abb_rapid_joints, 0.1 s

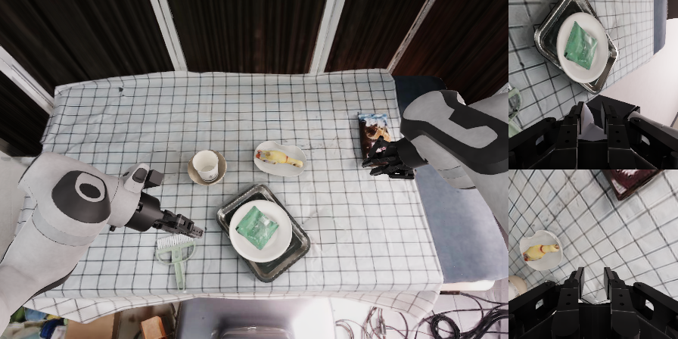R joints -14 14 0 -123 34 130 -49, 557 -309 164, 9 42 -90, -54 -74 -40, 24. L joints 22 -8 -17 -149 -50 114 5, 371 135 188, -15 -69 -71, -15 -70 70, 22. Camera 233 -17 865, 40 2 -92, 3 -100 -1
T_ROB_R: MoveAbsJ [-13.7,13.7,-0.4,-122.7,34.0,129.7,-48.9], vmax, fine, tool0;
T_ROB_R: g_MoveTo 24.2;
T_ROB_L: MoveAbsJ [21.5,-7.6,-17.0,-149.1,-50.3,114.3,5.0], vmax, fine, tool0;
T_ROB_L: g_MoveTo 21.7;

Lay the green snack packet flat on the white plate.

Stop;
